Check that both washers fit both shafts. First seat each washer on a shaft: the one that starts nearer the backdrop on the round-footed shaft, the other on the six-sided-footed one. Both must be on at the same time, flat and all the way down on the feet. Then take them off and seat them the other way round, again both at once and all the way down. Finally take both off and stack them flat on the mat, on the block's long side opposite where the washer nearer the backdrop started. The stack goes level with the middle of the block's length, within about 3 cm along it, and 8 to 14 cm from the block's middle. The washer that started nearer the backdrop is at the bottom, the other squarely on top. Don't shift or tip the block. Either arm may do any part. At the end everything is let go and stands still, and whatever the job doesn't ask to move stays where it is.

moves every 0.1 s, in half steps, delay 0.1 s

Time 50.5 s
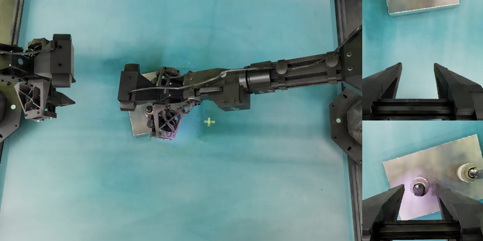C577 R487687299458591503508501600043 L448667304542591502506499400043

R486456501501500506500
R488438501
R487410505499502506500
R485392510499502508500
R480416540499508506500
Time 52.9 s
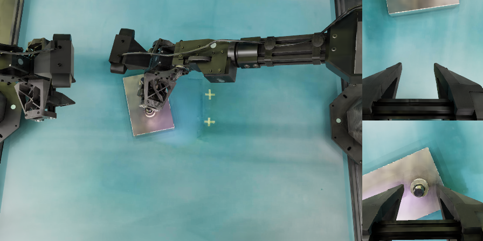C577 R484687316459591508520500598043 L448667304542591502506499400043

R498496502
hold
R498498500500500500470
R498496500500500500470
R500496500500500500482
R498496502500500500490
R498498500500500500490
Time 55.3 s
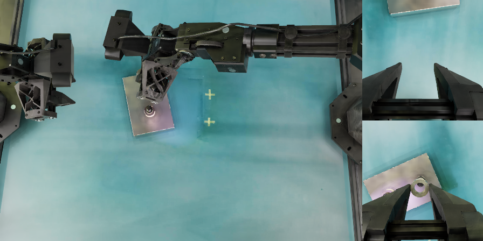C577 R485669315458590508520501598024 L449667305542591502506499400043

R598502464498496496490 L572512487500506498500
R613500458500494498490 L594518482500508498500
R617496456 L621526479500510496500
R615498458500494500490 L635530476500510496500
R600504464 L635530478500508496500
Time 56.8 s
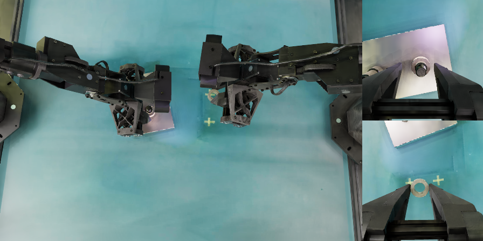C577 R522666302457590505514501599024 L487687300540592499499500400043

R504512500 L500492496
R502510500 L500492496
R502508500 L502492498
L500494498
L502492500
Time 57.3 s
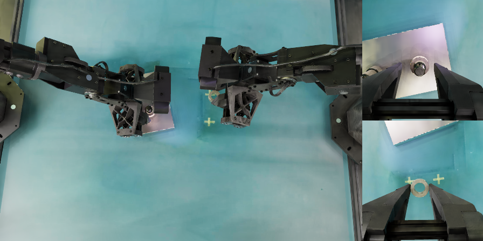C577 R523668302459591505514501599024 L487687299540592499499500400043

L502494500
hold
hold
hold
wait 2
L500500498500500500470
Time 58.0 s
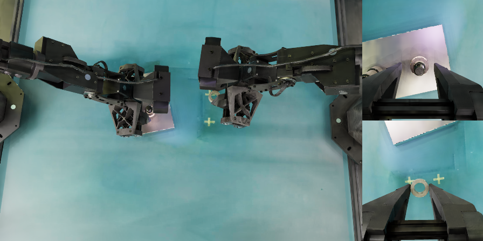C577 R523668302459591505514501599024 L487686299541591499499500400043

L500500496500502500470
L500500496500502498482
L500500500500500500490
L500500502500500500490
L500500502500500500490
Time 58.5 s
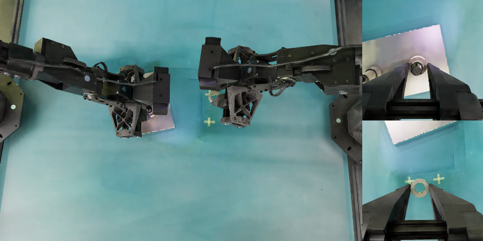C577 R523668302459591505514501599024 L487686299541591499498500400024

L504494502
L508490501500500496490
L508482501
L506478501
L506468501
L506458501
L506444501
L506436501
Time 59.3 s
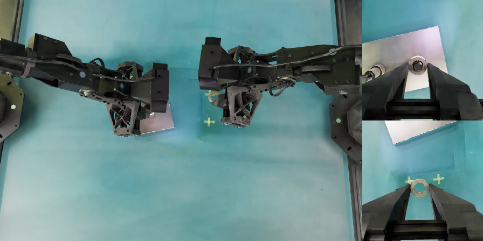C577 R523668302459591505514501599024 L487681299542591499498500400024

L503432512498496498490
L498432522498492496490
L494452558501482494490
L491472586501474492490
L488502591500474496490
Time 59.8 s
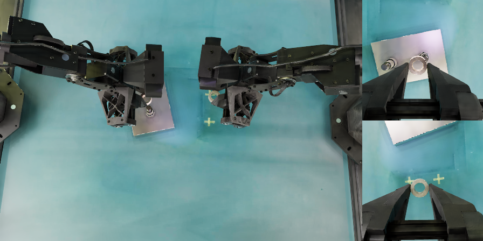C577 R523668302459591505514501599024 L486669303544590501503500400024

L485524581500476500490
L491536547500486500490
L495544524500494502490
L497536506
L500522504
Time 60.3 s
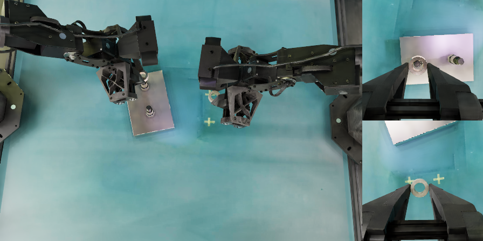C577 R523668302459591505514501599024 L484672315546589507515500401024

L500516504
L500514504
L500512504
L500510504
L500508504
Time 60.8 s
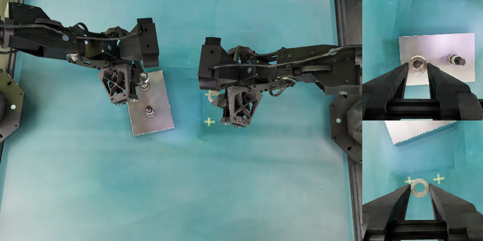C577 R523668302459591505514501599024 L484674315545589506515500401024

L500506502
hold
hold
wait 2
L498504502
L496508502
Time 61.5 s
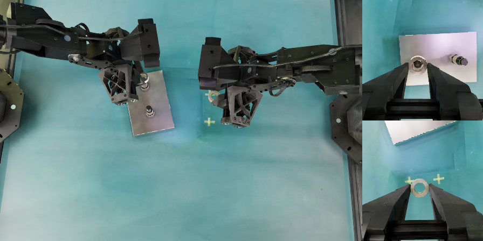C577 R523668302459591505514501599024 L484675316544589506515500401024

L496512502
L496518500
L496514498
L494512499
L490514497
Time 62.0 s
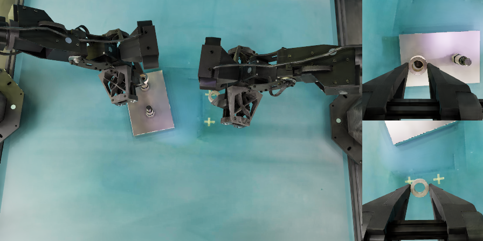C577 R523668302459591505514501599024 L484677316545589507515500401024

L490512497
L492514499
L494518499
L494516497
L494516497
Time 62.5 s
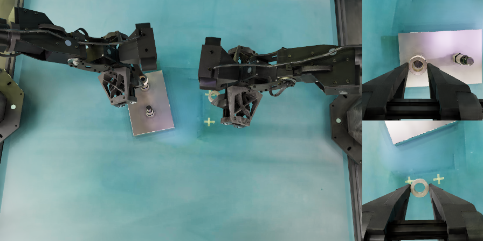C577 R523668302459591505514501599024 L483679316545589507515500401024

L494518499
L496520500
L498518500
L498522498
L498522500500500504490
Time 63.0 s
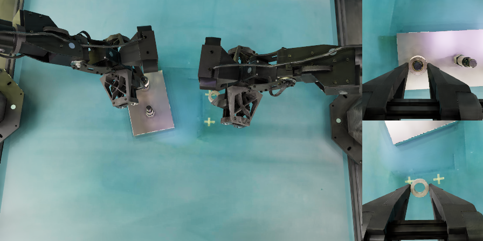C577 R523668302459591505514501599024 L484682316545589506516499401024

L498520500499500506490
L498518500499500506490
L498514500499500506490
L498514500
L498516500
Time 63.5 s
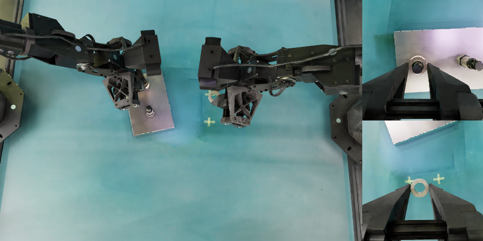C577 R523668302459591505514501599024 L484686316543590506515499401024

L498512500500500504490
L498516500
L498520500
L500500500500500500490
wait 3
L498504500500500502521
L500504500500498502521
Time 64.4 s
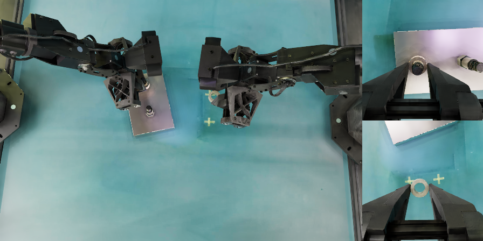C577 R523668302459591505514501599024 L484687316542590506515499401027

R494494499 L500500500500498500514
R490490501500500502490
R472490499 L486486497
R456488499501498506490 L471474493
R426490494501496506490 L437452485500502500500
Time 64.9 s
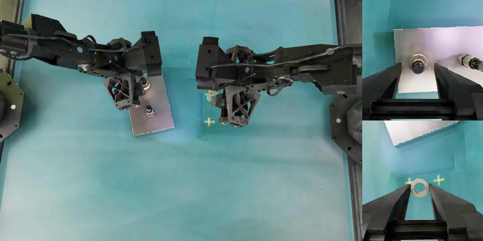C577 R521668302459591505514501599024 L482686316542591506516499401043

R403492490501494506490 L412436477500504500500
R378492489501494508490 L387434464500508502500
R369490488501494508490 L372440454502512504500
R378488489499494508490 L382452451502514504500
R394486491499496506490 L396462457500514502500
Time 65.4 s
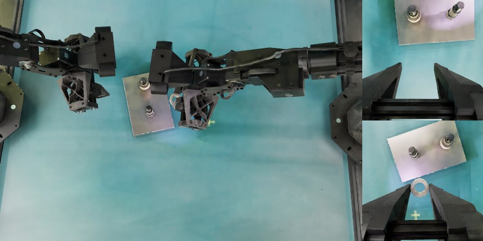C577 R499668300456590504510501599024 L462673310542591505512500401043

R422498492501496506490 L423474470500510502500
R447512492 L442484478500508502500
R473526493500498502490 L467496486
R488528497 L483504492
R494512497 L492508495
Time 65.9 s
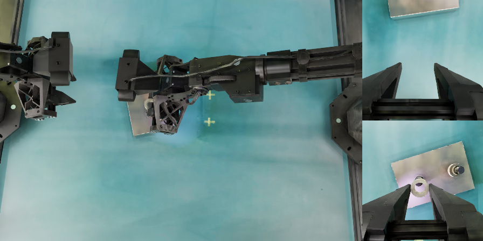C577 R488674299456590503508501600024 L449666305543590502506500400043

R496500498 L494510495
R498494498 L496510498
R498492500 L496508496
R498492498 L498506496
R498490500 L498506498
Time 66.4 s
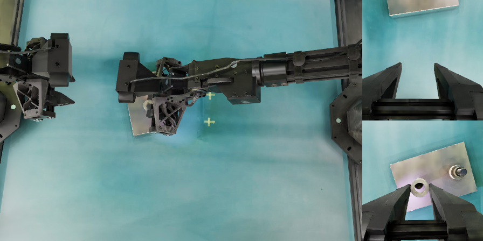C577 R487676299456590503508501600024 L448667304543590502506500400043

R498492500 L498504500
R498490500
R500492500
R498492500
R498492500
R498492500
R500492500
R500496500
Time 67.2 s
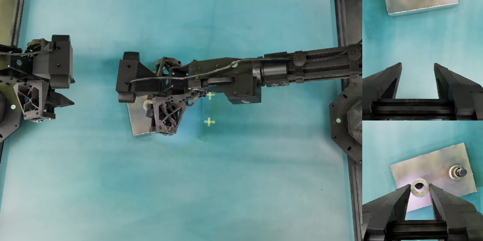C577 R487675299455589503508501600024 L448667304542591502505500400043

hold
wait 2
R500506498
R500512496
R500514496
R500520496
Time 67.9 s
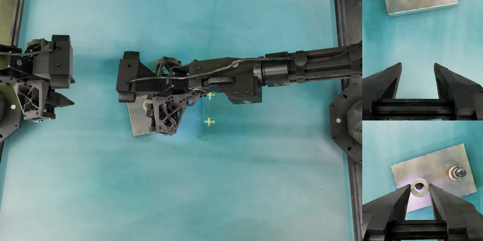C577 R487675299454589503508501600024 L448667304542591502505500400043

R500518496
R504522496
R510528497
R508524497
R506526497
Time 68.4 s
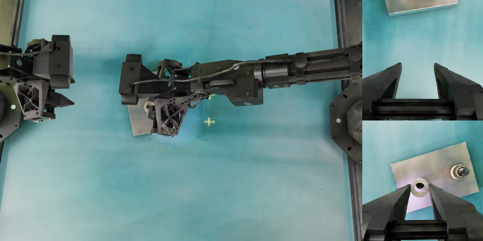C577 R488677299454589503508501600024 L448667304542591502505500400043

R504528496
R504528496
R504530498
R504532498
R502536498
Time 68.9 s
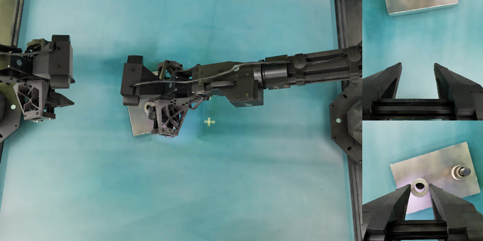C577 R487678299453588503507501600024 L448667304542591502505500400043

R502538498
R500536500499500494490
R500536500499500492490
R498534498499500492490
R500536500501500490490
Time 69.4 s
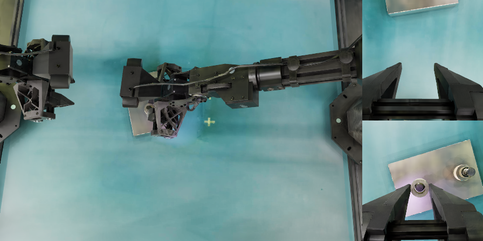C577 R487682299454589503508501600024 L448667304542591502505500400043

R502536498499500490490
R502532500499500492490
R500532500499500494490
R502530498
R502530498
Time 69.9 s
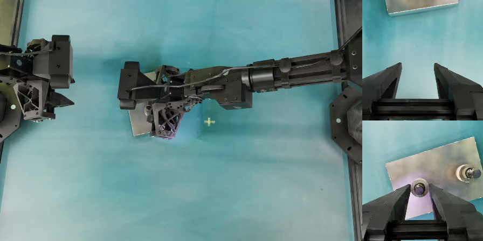C577 R487685299457590502508501600024 L448667304542591502505500400043

R502532498
R502532498
R502526498
R504524498
R504524498
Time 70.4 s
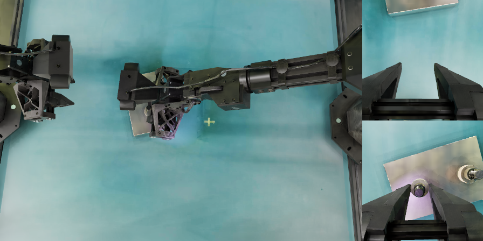C577 R487687299457590502508501600024 L448667304542591502505500400043

R504524498
R502522498
R504524498
R504524498
R502522498
R504524498
R504522498
R502522498500500496521
R502520498500500496521
R502518498500500496514
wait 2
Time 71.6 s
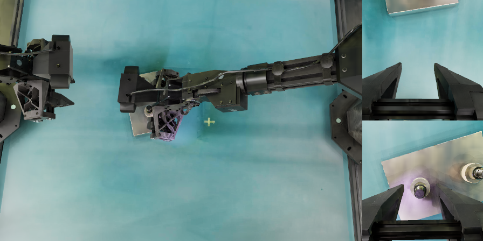C577 R487690298459591502507501600044 L448667304542591502505500400043

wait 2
L506494501
L510490501500500498500
R514486497 L524494499
R528474499 L539500494500502498500
R562448501 L568514489500506498500
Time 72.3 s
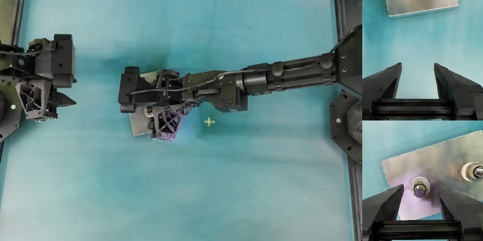C577 R488690298459591502507501600044 L450667304542591502506500400043

R588426501500502502500 L594520484500510498500
R612416510500506502500 L619528478500510498500
R627422515500508500500 L635530476500510496500
R620436521500508500500 L631532476500508496500
R608446522500508500500 L623530481500506496500
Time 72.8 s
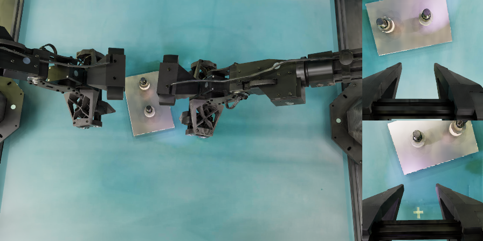C577 R508674298458591503509501600044 L472674301541591500501500400043

R584466519500506498500 L596532488
R565478515 L573534492
R539494510 L537536496500502498500
R521504506 L513538495
R514510505 L504520496
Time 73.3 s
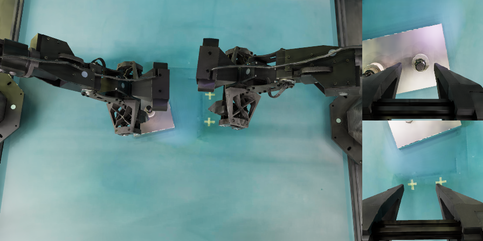C577 R521666301457590504512501599044 L487685300540591499499500400043

R510510505 L498506496
R510510505 L496498496
R510510505 L498494496
R508506505 L496494496
R504502504 L498494496
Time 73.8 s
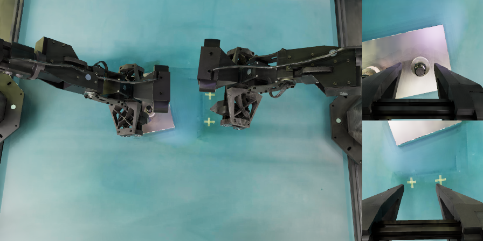C577 R522667301458591504512501599044 L487687300541591499499500400043

L500492498
L498494498
L500492500
L502494500
L502496500
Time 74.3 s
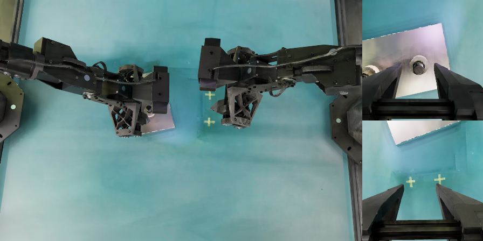C577 R523667301459591504513501599044 L487687299541591499499500400043

hold
hold
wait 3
L500500498500500502470
L500498496500502500470
L500500498500502502482
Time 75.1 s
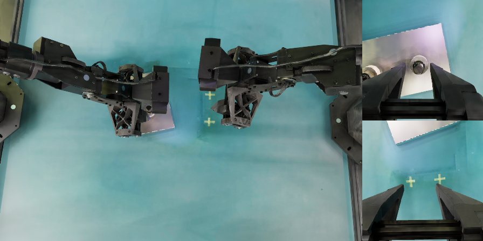C577 R523667301459591504513501599044 L487686299541591499498500400028

L500500502500500500490
L502500500500498500490
L502500500500498500490
L506494501
L508490499500500496490
